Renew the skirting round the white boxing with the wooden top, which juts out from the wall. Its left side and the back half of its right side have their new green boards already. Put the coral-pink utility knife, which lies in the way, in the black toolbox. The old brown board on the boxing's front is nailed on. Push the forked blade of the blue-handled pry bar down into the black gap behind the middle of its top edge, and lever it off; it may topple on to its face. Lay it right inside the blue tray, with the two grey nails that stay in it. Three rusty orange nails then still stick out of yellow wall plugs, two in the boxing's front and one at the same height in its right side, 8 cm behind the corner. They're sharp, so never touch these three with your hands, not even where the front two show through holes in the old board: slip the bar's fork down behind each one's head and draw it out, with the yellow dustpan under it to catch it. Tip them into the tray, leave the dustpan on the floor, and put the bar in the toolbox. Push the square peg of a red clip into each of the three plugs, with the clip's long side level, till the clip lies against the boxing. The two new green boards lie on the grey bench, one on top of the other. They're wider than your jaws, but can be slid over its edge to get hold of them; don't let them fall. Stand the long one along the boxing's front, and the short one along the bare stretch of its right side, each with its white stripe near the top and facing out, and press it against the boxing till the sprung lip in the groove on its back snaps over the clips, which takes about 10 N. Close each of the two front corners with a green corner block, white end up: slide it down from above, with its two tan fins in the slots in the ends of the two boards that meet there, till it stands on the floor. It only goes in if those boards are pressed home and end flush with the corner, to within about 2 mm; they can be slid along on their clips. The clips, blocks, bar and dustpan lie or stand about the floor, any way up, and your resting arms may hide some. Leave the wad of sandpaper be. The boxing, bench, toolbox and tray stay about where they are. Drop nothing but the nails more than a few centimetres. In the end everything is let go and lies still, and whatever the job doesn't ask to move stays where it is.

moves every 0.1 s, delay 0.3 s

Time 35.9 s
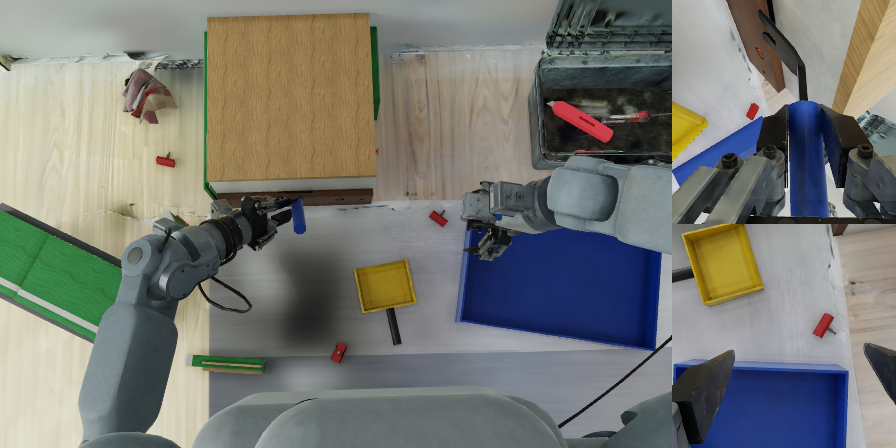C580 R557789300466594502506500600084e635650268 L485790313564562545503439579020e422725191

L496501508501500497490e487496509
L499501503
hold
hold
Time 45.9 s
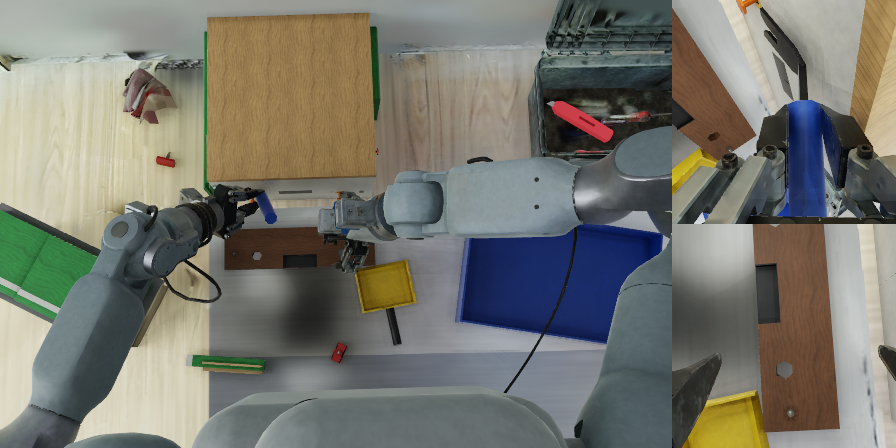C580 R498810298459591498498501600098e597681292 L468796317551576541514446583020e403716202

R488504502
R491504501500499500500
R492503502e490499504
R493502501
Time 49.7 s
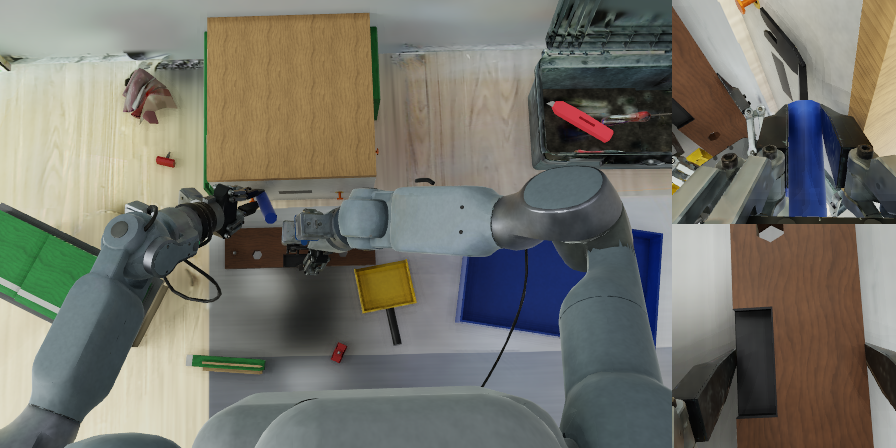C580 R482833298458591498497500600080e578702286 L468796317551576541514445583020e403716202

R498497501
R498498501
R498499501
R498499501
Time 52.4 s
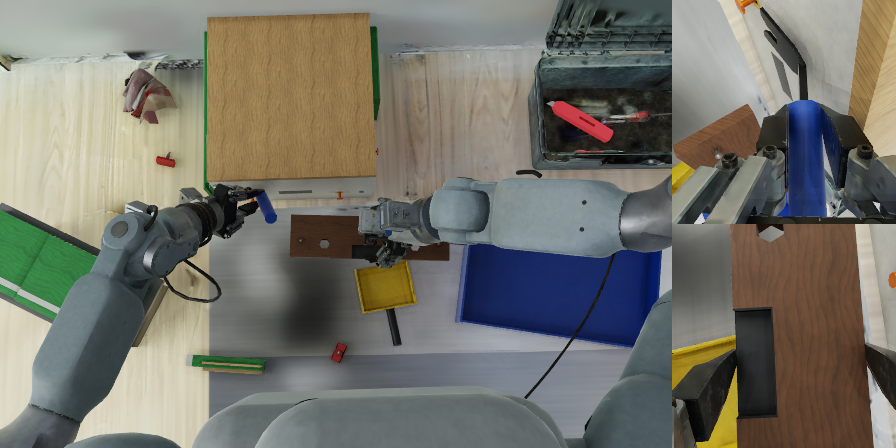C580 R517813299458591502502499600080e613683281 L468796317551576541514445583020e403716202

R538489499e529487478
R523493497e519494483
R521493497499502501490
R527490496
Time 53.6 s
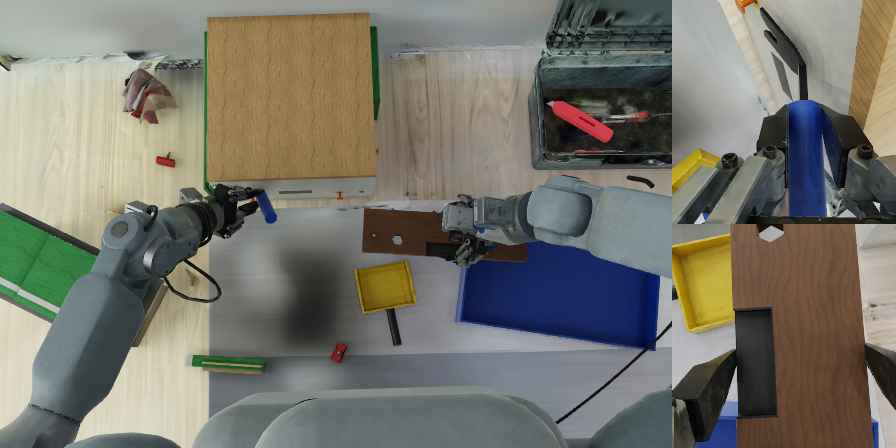C580 R551804299457590503506499600080e634669264 L468796317551576541514445583020e403716202

R540506493499503499490
R526504494
R526506492
R531508490499501500490
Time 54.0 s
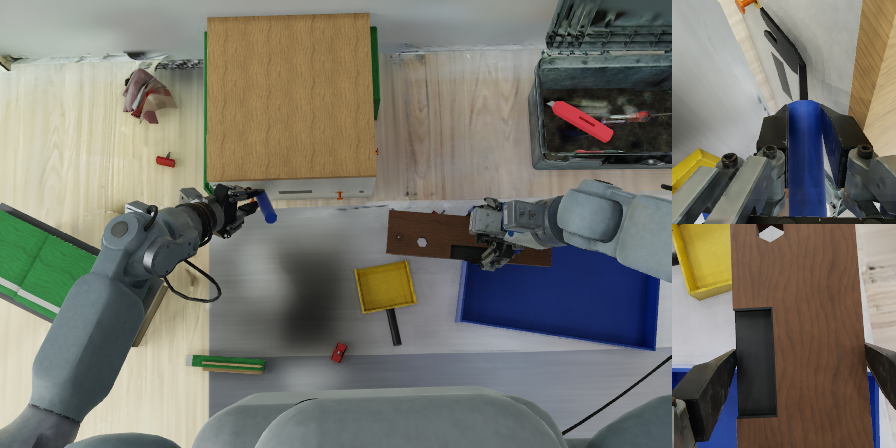C580 R562804298458591504508500600080e639667257 L468796317551576541514445583020e403716202

R541511489
R528508490
R526508491499501500490e505502486
R531509490500502500490e506502484
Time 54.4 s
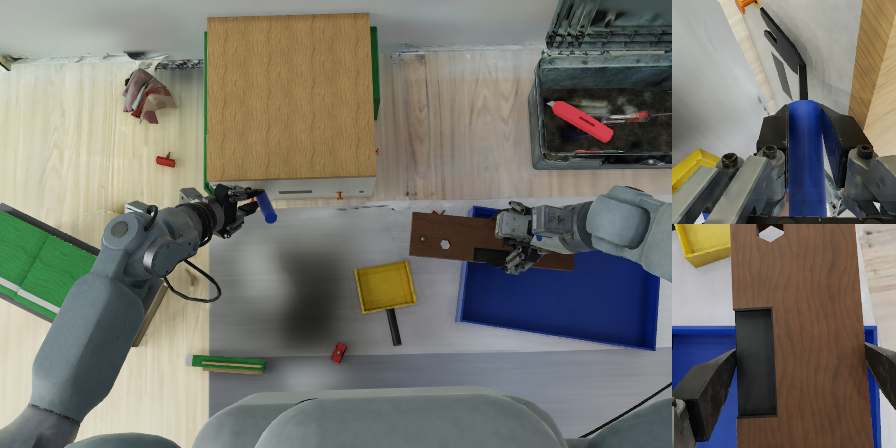C580 R573806296458590505509499600080e641665253 L468796317551576541514445583020e403716202

R541511490499503499490
R527507493
R527507493
R532508490499501499490
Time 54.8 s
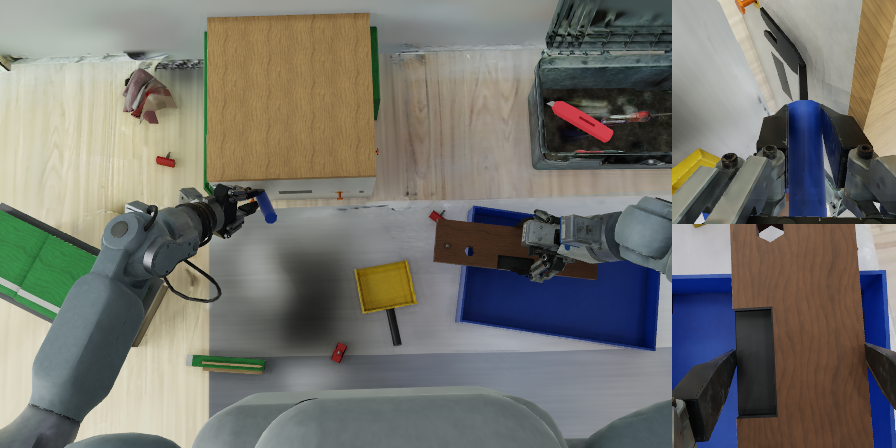C580 R584809293457590505511500599080e643665248 L468796317551576541514445583020e403716202

R542511488
R529508489499502499490
R526512490e501506493
R528517491
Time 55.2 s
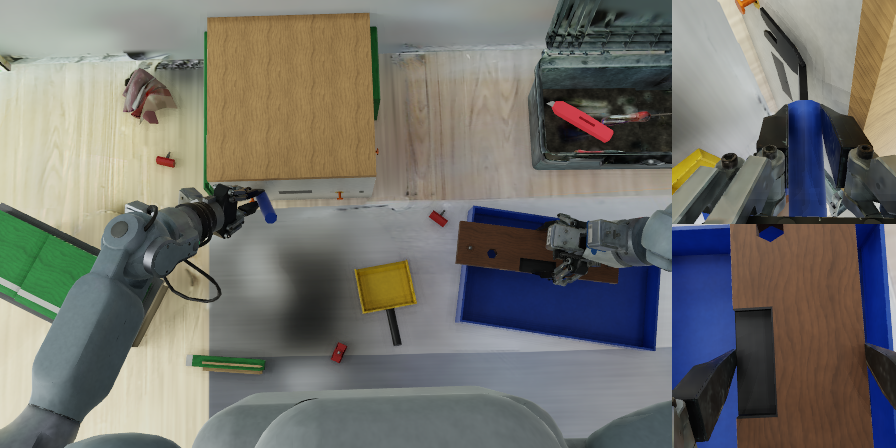C580 R595811292458590506512499599080e644665246 L468796317551576541514445583020e403716202

R533519491
R521512493499501499490
R510515495
R502519496
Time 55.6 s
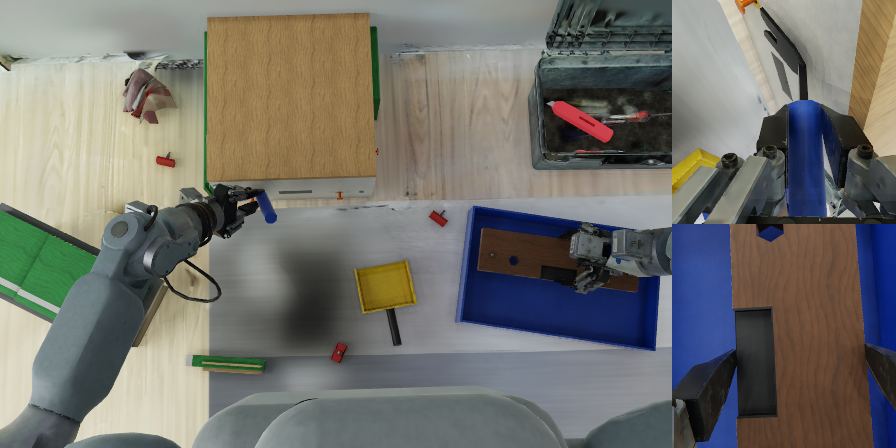C580 R606816289458590506514500599080e644668244 L468796317551576541514445583020e403716202

R502519496
R504516495
R504513495
R503510495
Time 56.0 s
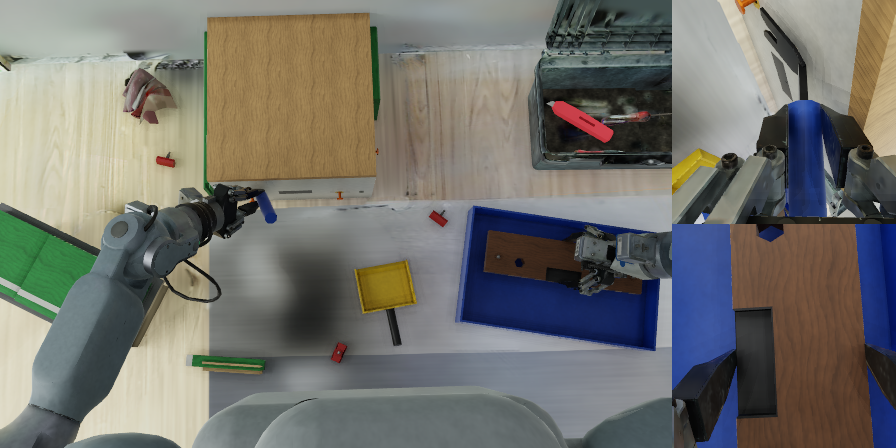C580 R609822289458590506514500599080e642672247 L468796317551576541514445583020e403716202

R503508496
R503508496
R502508496
R502508496e499507497
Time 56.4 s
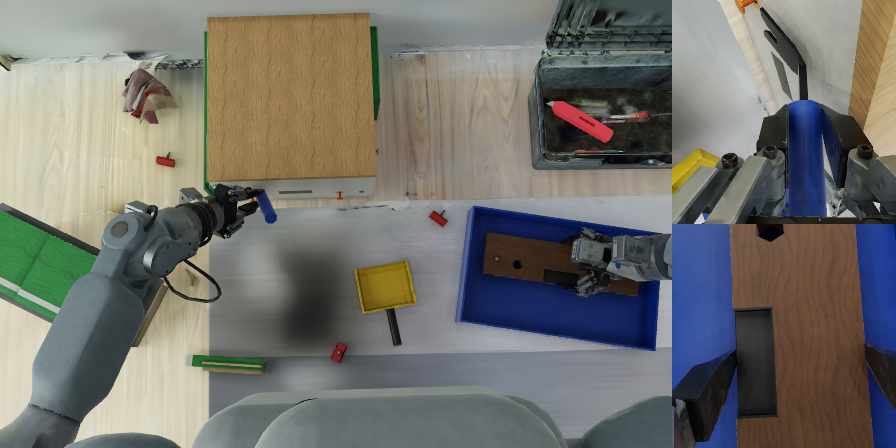C580 R609827289458591506515500599080e641675248 L468796317551576542514445583020e403716202

R503507496e499507496
R502504497
R502501497
R501500497
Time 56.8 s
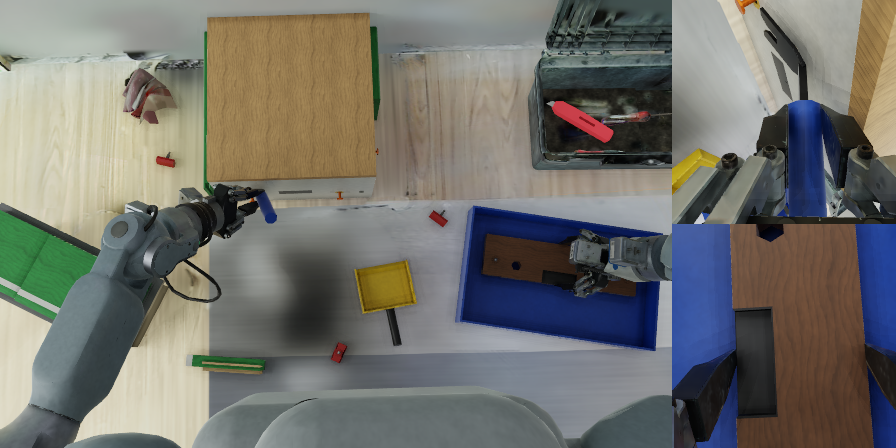C580 R609829289458591506515500599080e640678249 L468796317551576542514445583020e403716202

R501501497
R501501497
R501500497
hold
hold
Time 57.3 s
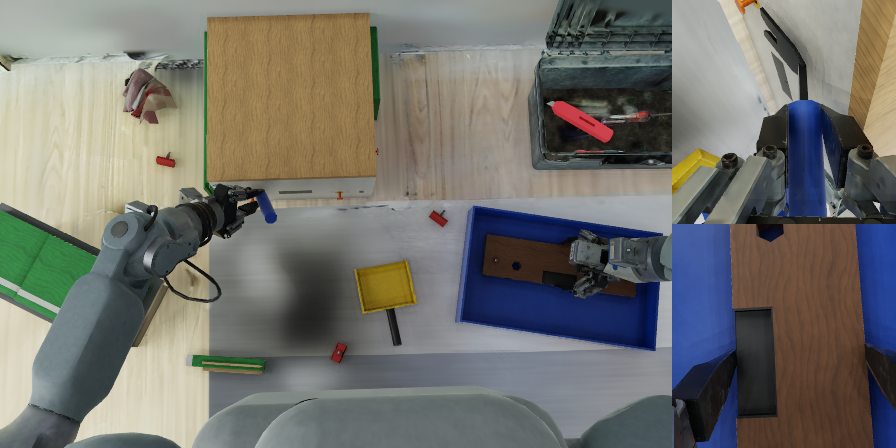C580 R609830289458591506515500599080e639678248 L468796317551576542514445583020e403716202

R501500499500500500519
R501500499500500500519
R501500499500500500516
R500500499500500500506
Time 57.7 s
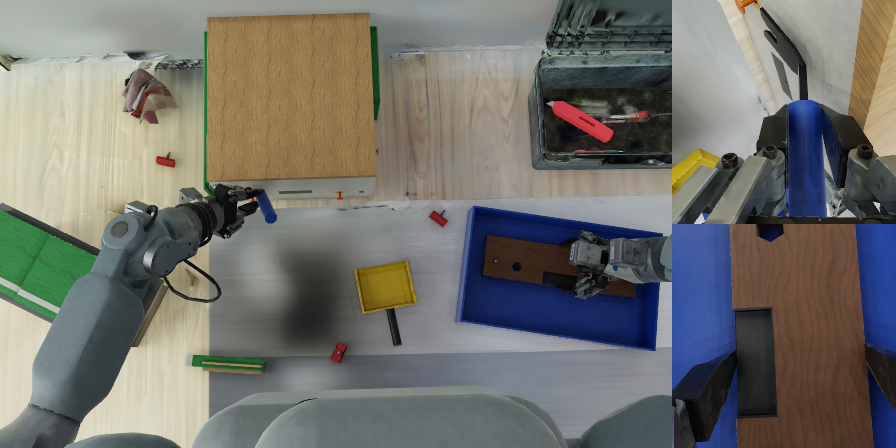C580 R609830288458591506515500599080e639678248 L468796317551576542514445583020e403716202

R500501500
hold
hold
hold
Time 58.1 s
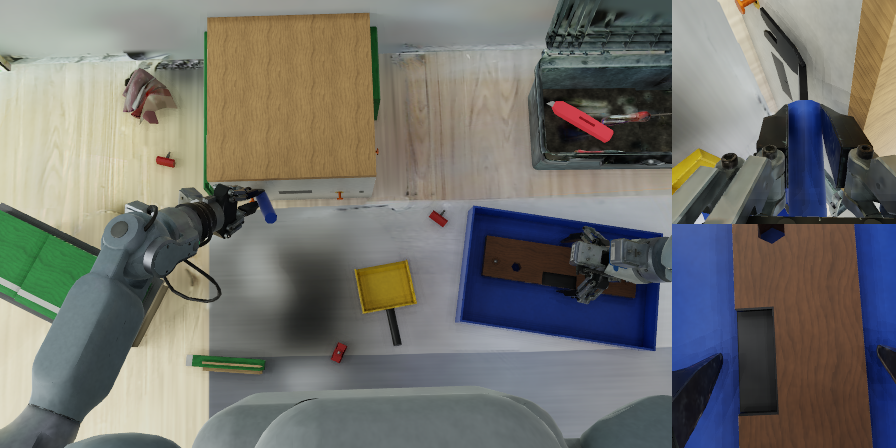C580 R610830288458591506514500599097e640677247 L468796317551576542514445583020e403716202

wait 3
R499477499
R498454499500501500500
R486458496500506500493
R469473492500510501493
R463481487500509502494
R466488487500510501489
R464494488500512500491
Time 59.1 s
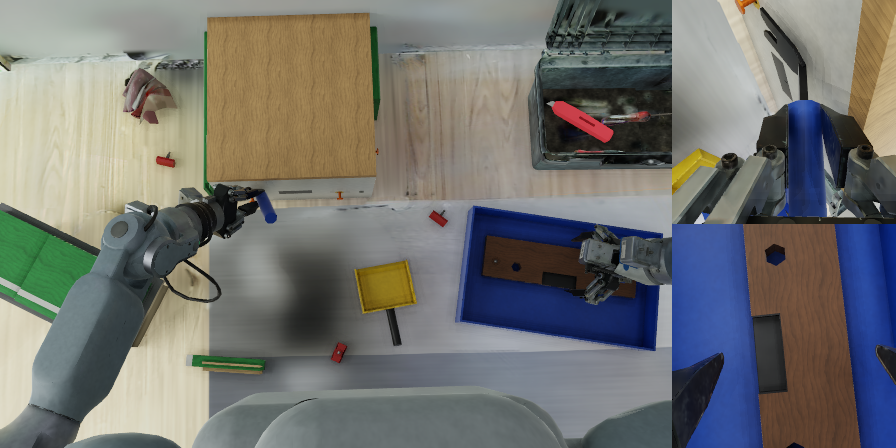C580 R608818286461592508521500598094e645668241 L468796317551576542514445583020e403716202

R461497485499511500494
R462498485499511500489e501505491
R463498485499512500490e500508492
R463498485499512501493
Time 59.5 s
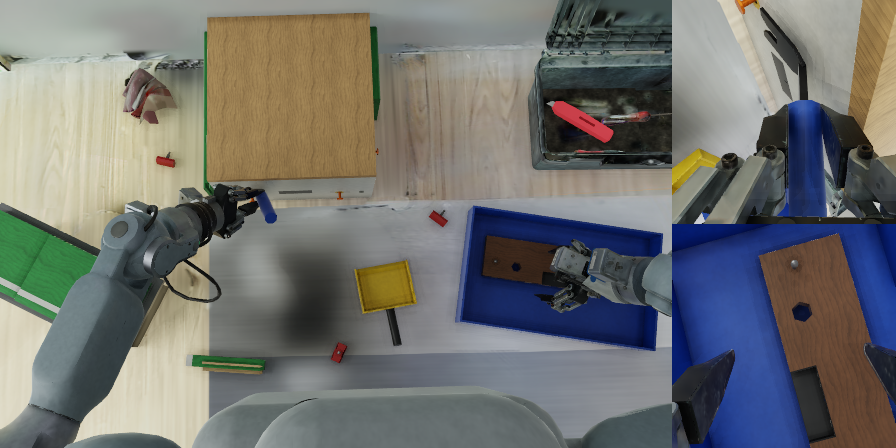C580 R595814282463592515537500593083e647665237 L468796317551576542514445583020e403716202

R462499485499512501489
R461499486499512500491
R461499485499511500493
R461498486499511501489
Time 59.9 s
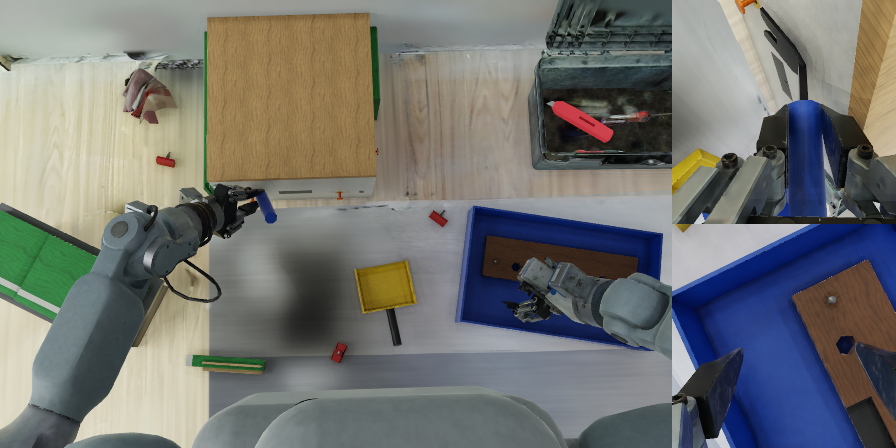C580 R582814277467592521554500584072e647668235 L468796317551576542514445583020e403716202

R462499486498512501491
R463499486499511500493
R462499486499511500490e490529496
R462499485499512500491e488532494
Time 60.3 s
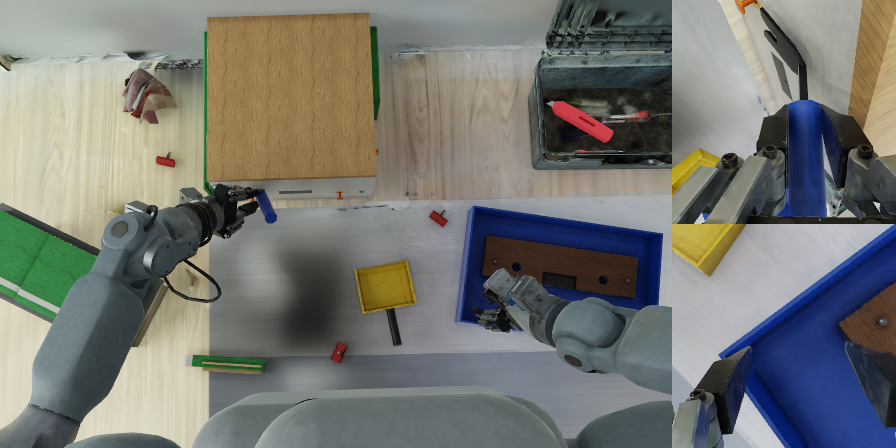C580 R568814272472593525569500573060e644675237 L468796317551576542514445583020e403716202

R463499486499512501494
R462500486499512501500
R463501489499512500500
R465501489499510500500
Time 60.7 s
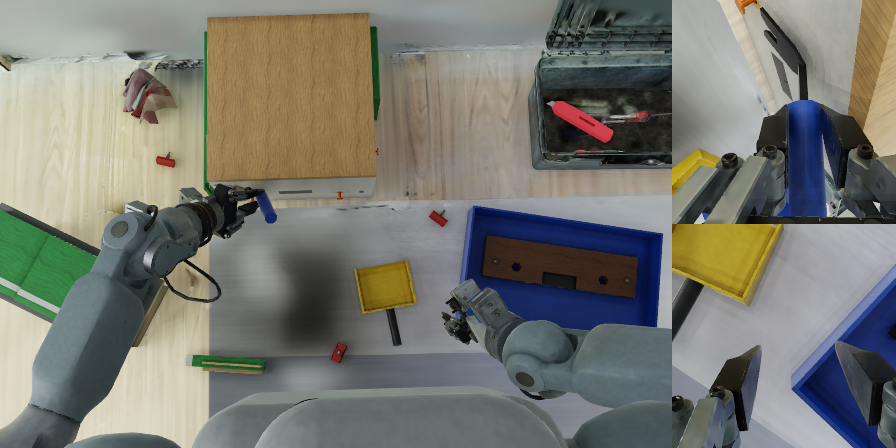C580 R554815267479593529580500559049e639687237 L468796317551576542514445583020e403716202

R478500493499506500500e487522492
R483501494499506500500e489518491
R485502496500507500500
R482502495500505501500
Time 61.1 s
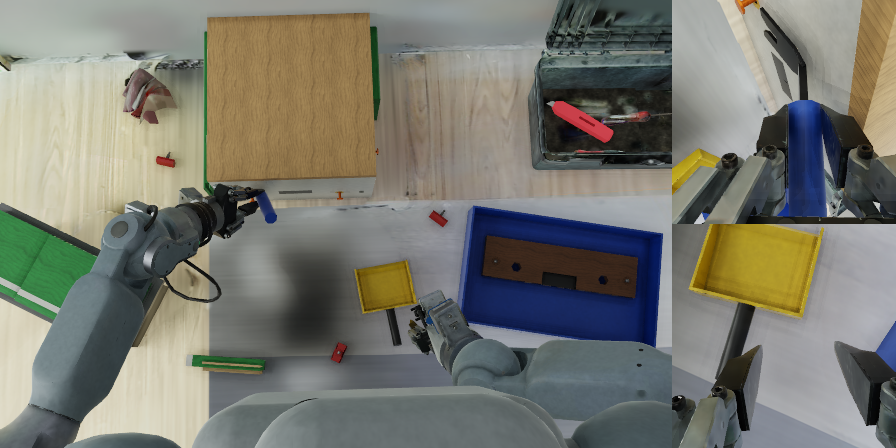C580 R541815263484594531589500546049e632699237 L468796317551576542514445583020e403716202

R489503497500504500500
R491502498500504500500
R492501498500504499500
R493501499
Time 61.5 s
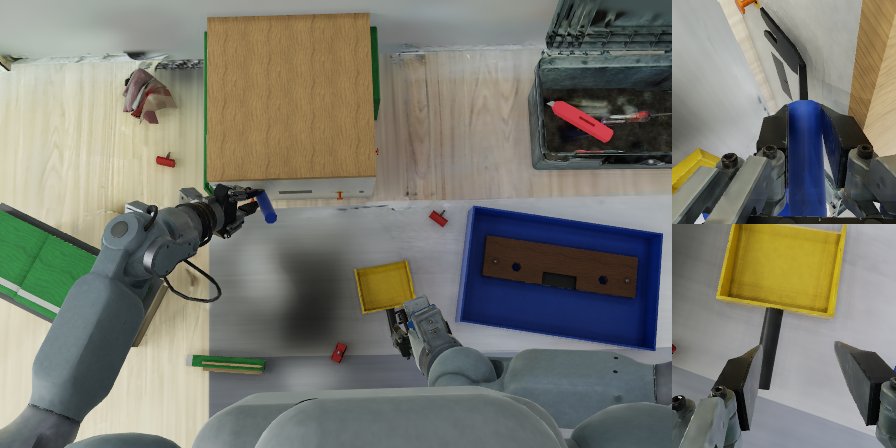C580 R534816261486594532592501539049e627706234 L468796317551576542514445583020e403716202

R493501499499502500500
R496501499500503500500
R495501499
R496501499500501500500
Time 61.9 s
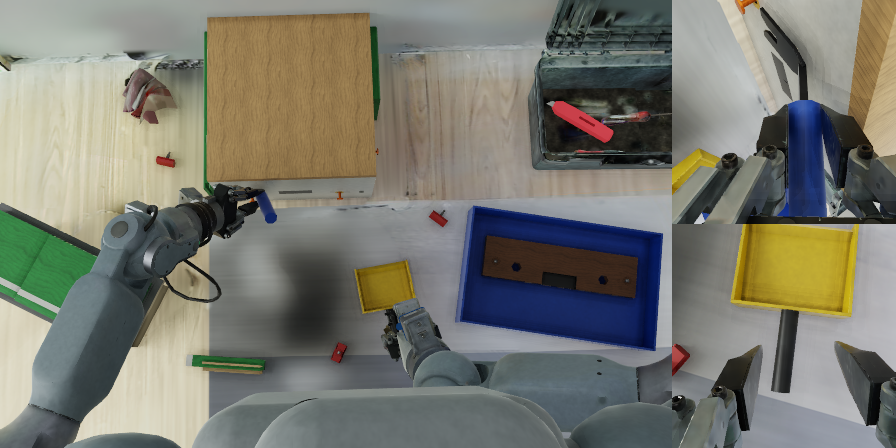C580 R531816260488594532594500535049e623710234 L468796317551576542514445583020e403716202

hold
hold
hold
hold
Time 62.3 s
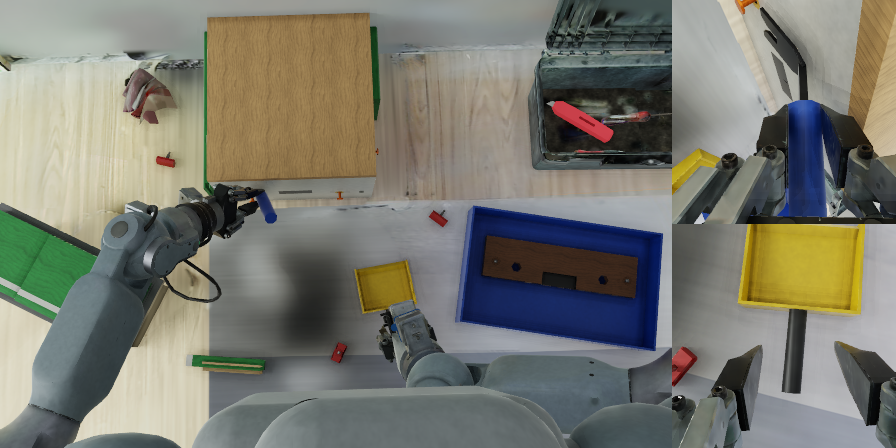C580 R529817260489594532595500533049e622712233 L468796317551576542514445583020e403716202

R499511501
R498519502
R499520502
R500513501
R500511500
R499510499
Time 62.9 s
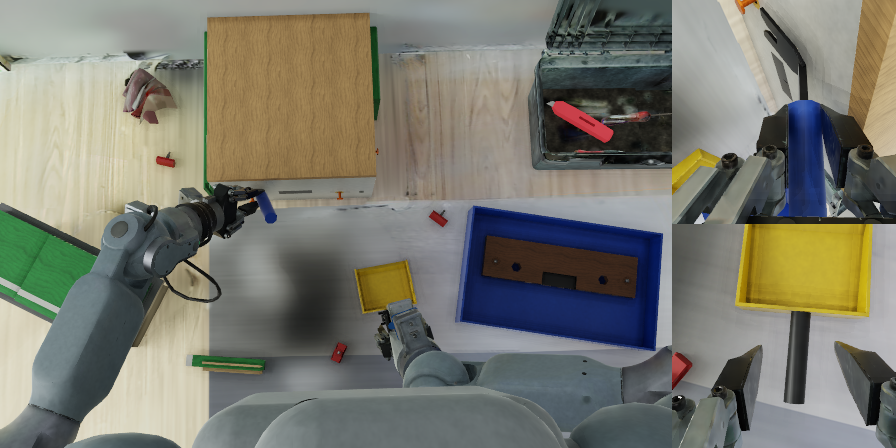C580 R528821261489594533595500532049e620713233 L468796317551576542514445583020e403716202

R500508498
R500507498
R499507498
R499507498e497504494
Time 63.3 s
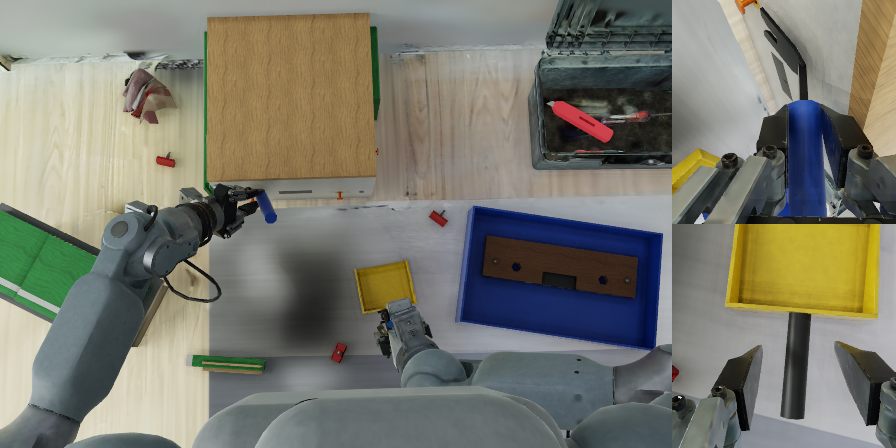C580 R529826261489594533595500532049e618715233 L468796317551576542514445583020e403716202

R499507498e497504494
R500504499
R500501500500501500460
R499500500500501500460
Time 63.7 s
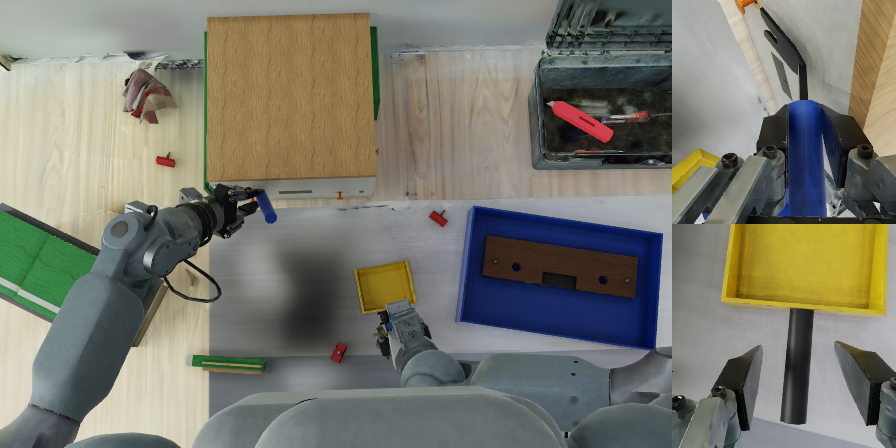C580 R529828261489594533595500532049e618716232 L468796317551576542514445583020e403716202

R499500500500500500462
R499500501500500500480
R500500500500500500483
R500500500500500500483
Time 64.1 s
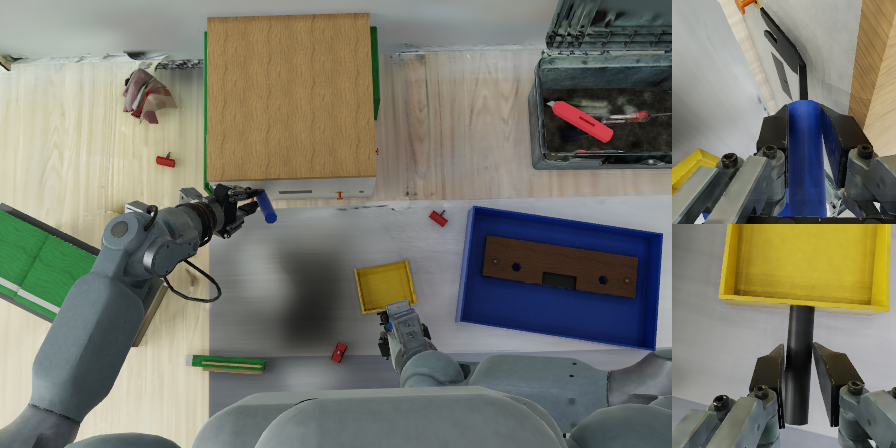C580 R529829261489594533595500531018e617716232 L468796317551576542514445583020e403716202

R500500500500500500483
R500498500
R500496500
R499496500
R500498501
hold
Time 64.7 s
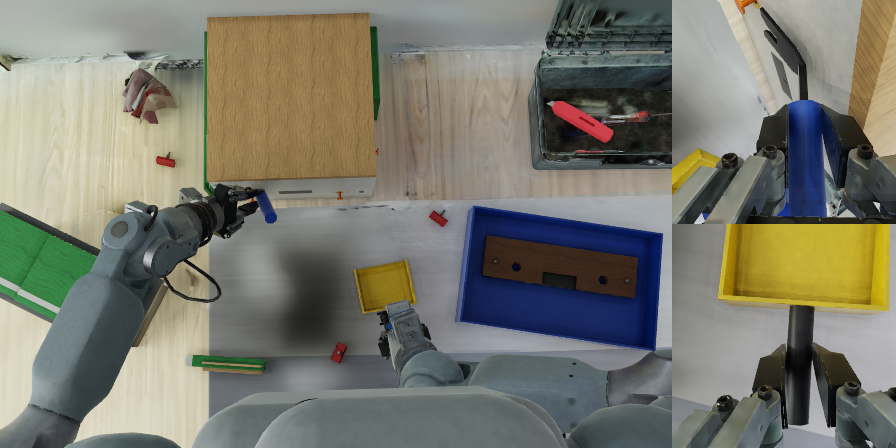C580 R529829261489594533595500531017e617716232 L468796317551576542514445583020e403716202

hold
R485490500500493500490
R470480500500486500490
R458480500501484502490
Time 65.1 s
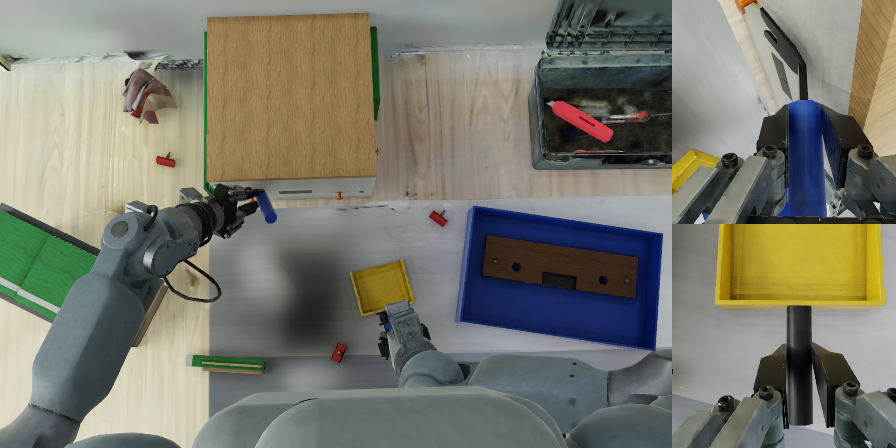C580 R528828260489594532595500531016e617716232 L468796317551576542514445583020e403716202

R459487499501484502490
R470493498500488501490e487508507
R470493499500488500490e485508509
R467493499500486500490
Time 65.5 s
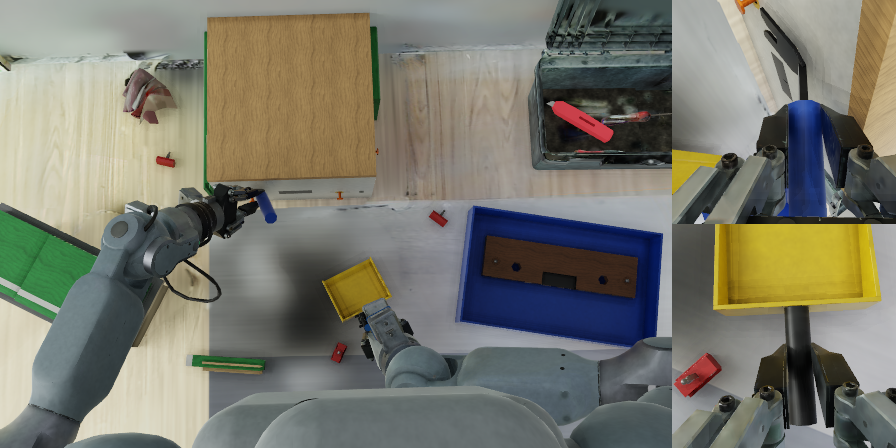C580 R517823260484594530588500548016e614718236 L468796317551576542514445583020e403716202

R469493500501488501490
R471494501501488501490
R467494500500485500490
R470493502501488500490e479498533
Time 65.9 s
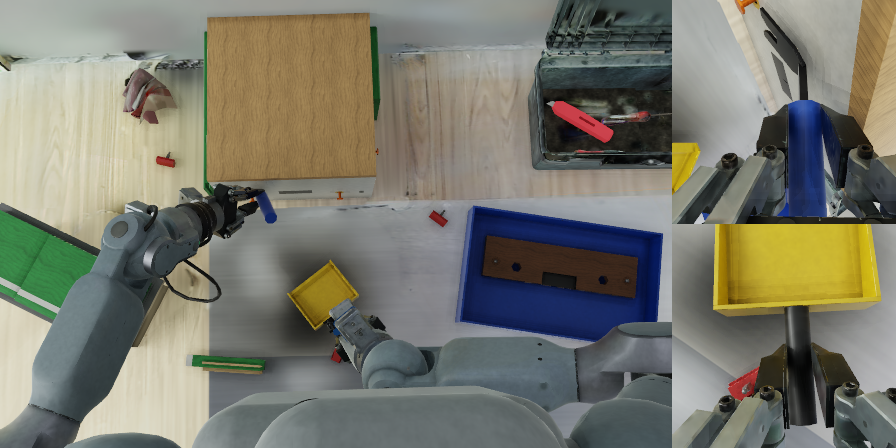C580 R505820260478594526577500564016e607720241 L468796317551576542514445583020e403716202

R472495508501488501490e478493541
R471498514501484500490
R477498515501488500490
R484501521501488500490
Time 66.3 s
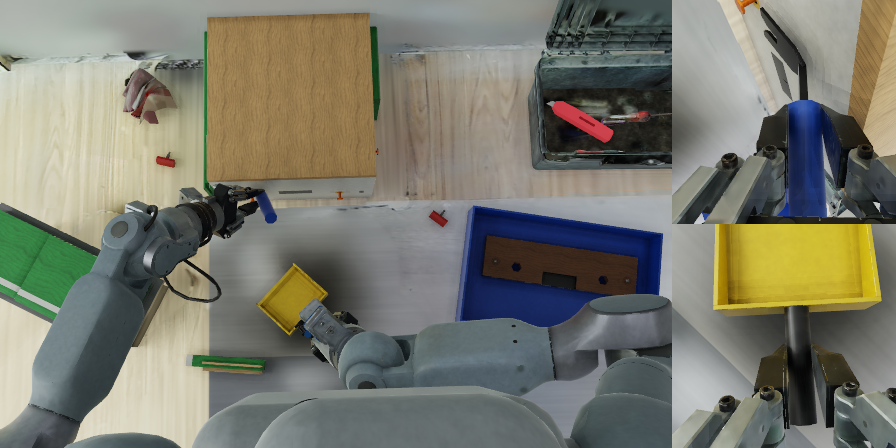C580 R492818260473594522564501577016e600721251 L468796317551576542514445583020e403716202

R487506527501485499490e481476546
R490504530502489499490e480474546
R496506533503488500490
R500510532501485500490
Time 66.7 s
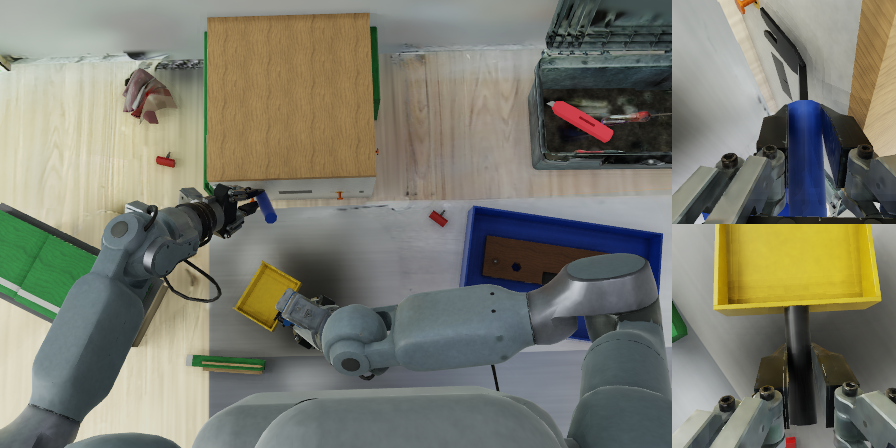C580 R483818265469594515548502588016e592717264 L468796317551576542514445583020e403716202

R502508532502488499490
R501507534502489499490e481471532
R499509532500486500490e477469532
R503508535502488499490
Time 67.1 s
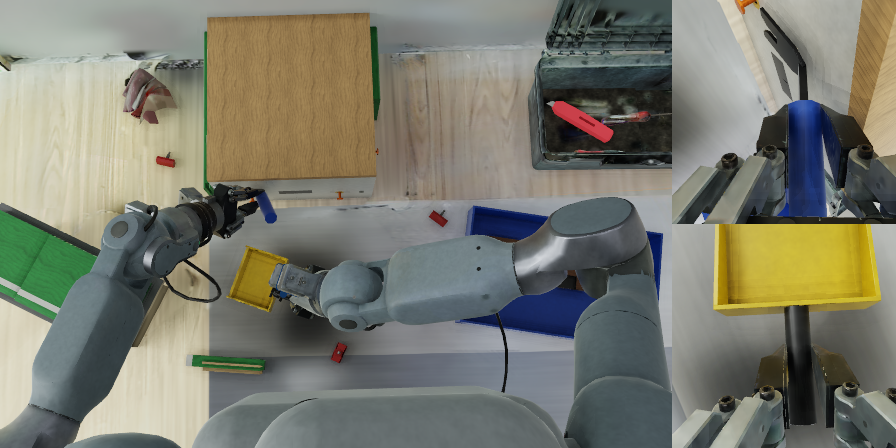C580 R481820277466593511530500595016e586707279 L468796317551576542514445583020e403716202

R505510536502489498490
R501510532501486499490
R501508533502488500490
R504508530502493499490
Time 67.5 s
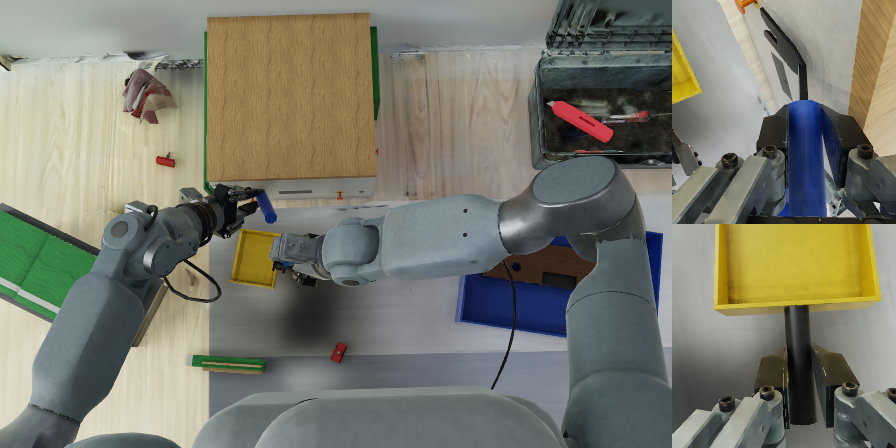C580 R480823289464593504513500599016e579697289 L468796317551576542514445583020e403716202

R503507522501496499490
R500505518501497500490
R501505515501497500490
R501504512e499506497
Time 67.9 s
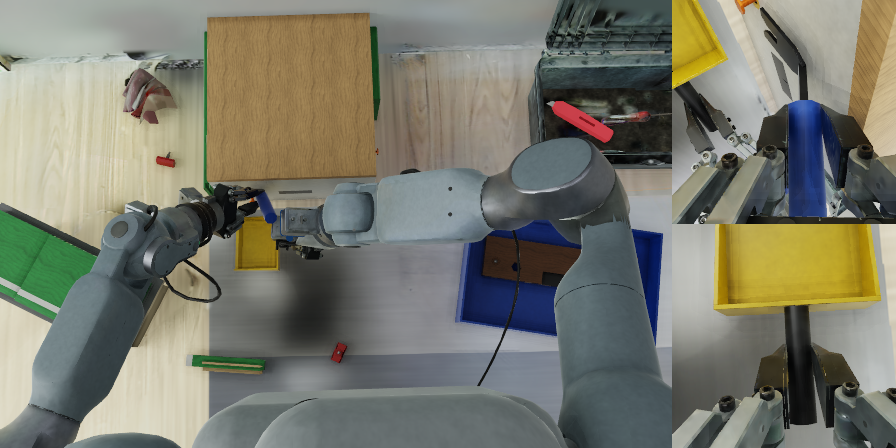C580 R480826300464593500499499600016e573693293 L468796317551576542514445583020e403716202

R501503509500498499490e501507496
R500503506
R501503507500499500490
R500502507
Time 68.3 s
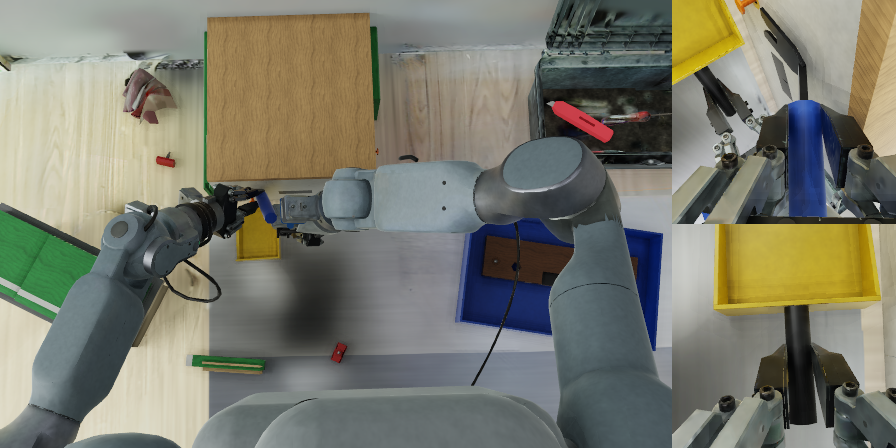C580 R480828305464593500494498600016e570693293 L468796317551576542514445583020e403716202

R501503506500498500490
R501503505e501506496
R502502504e503506496
R502501501
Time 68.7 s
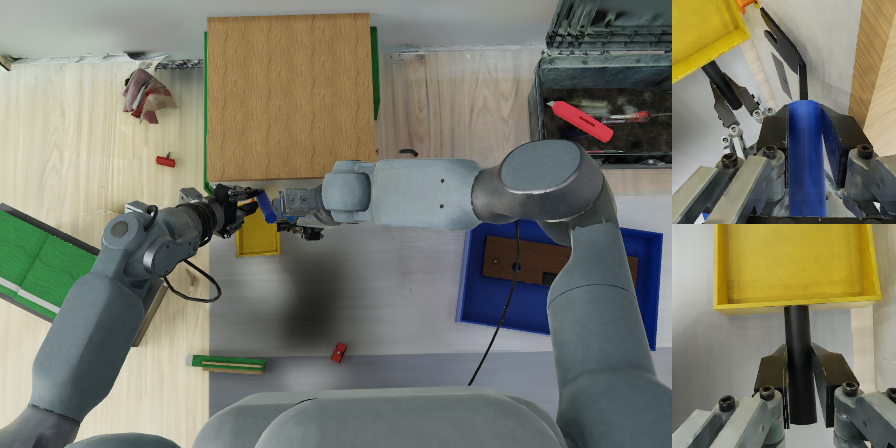C580 R480828307464593498493499600016e570694292 L468796317551576542514445583020e403716202

R502501501
R502501501
hold
hold
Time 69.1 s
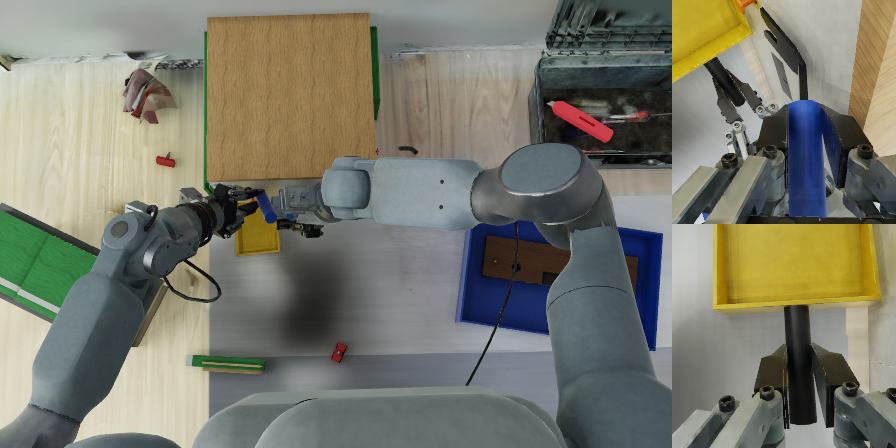C580 R480829308464593498492499600016e570695292 L468796317551576542514445583020e403716203

L499504501
L498507502499500500490
L497510502
L498510501498500499490
L498512500
L497514500
L497515499
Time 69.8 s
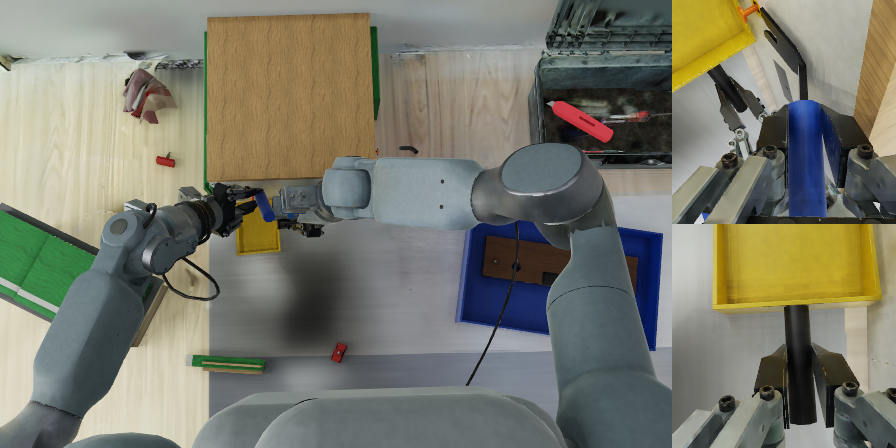C580 R480829309464593498492499600016e570696292 L467798318551576541514446583020e403717204

L497515499
L498509497
L500504495
L501502493
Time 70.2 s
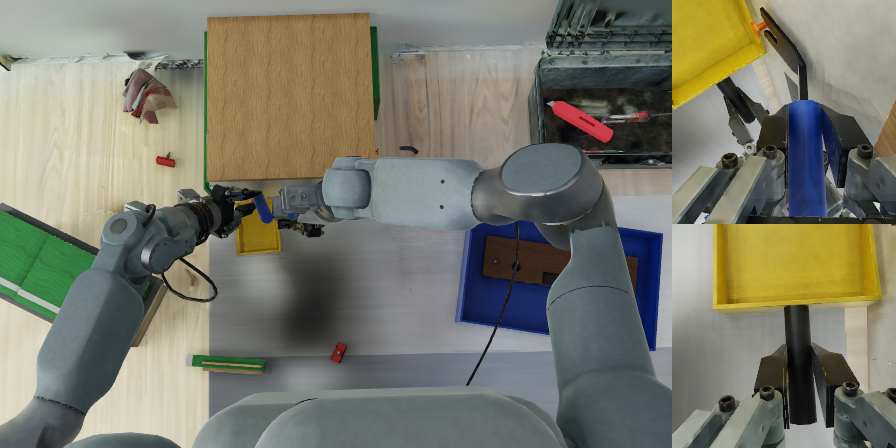C580 R480829309464593498492499600016e570696292 L466803318551576540513447584020e404717205

L500501493
L499501493
L500502491
L500503489
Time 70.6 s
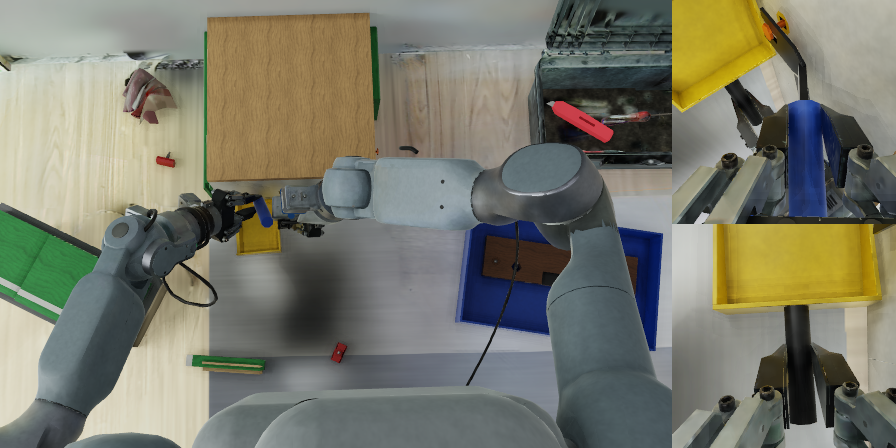C580 R480829309464593498492499600016e570696292 L466805317551576540513447584020e404717204

L500504488
L500502490
L500500493
L499500494
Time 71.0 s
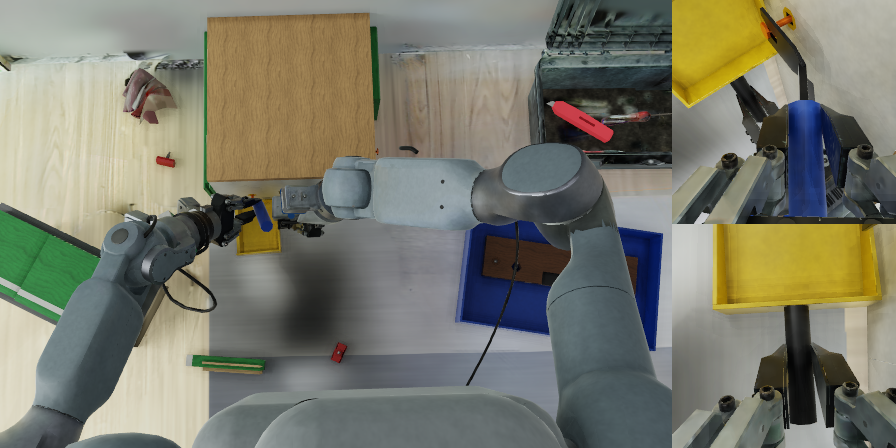C580 R480829309464593498492499600016e570696292 L466805314551576540513447584020e404717202

L499500494
L499500494
L499500494
L499500496
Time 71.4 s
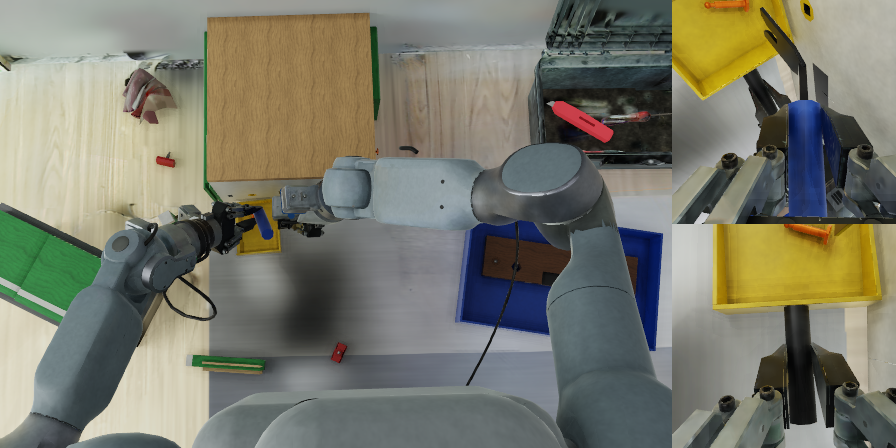C580 R480829309464593498492499600016e570696292 L466805311552576540513447584020e403716200

L499500499
hold
L498500501
L498500501
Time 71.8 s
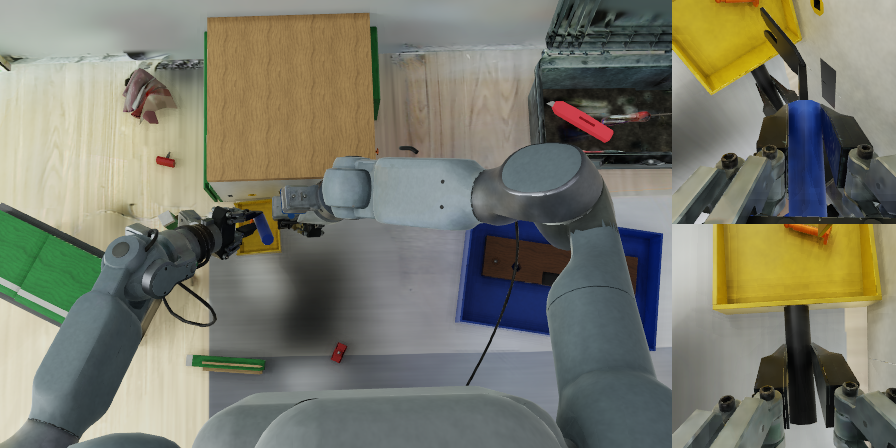C580 R480829309464593498492499600016e570696292 L466805309552576540513447584020e403715198

Le503502497
Le504502497
hold
L501501498
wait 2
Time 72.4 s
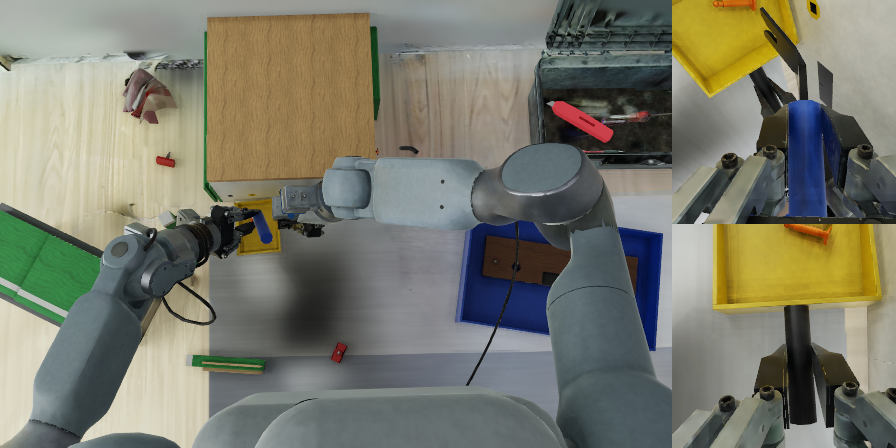C580 R480829309464593498492499600016e570696292 L466805310551576540513447584020e403715198

R514497498 L514495503
R528495495 L527490506
R534494495 L536485508
R531495496e533496495 L536485508
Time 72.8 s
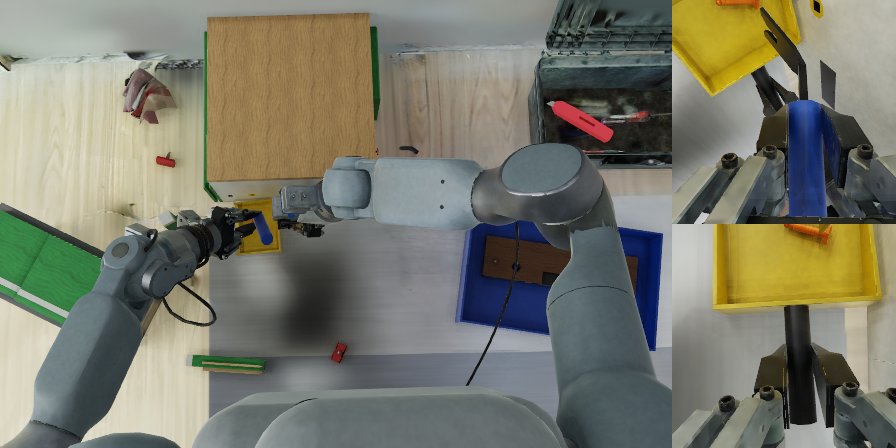C580 R481829308464593498492499600016e572695292 L466805309551576540513447584020e404716198

R530496498e531497493 L536485508
R530497499 L536485508
R530497499 L536487508501501498490
R531498500 L536488508501501497490e522514506
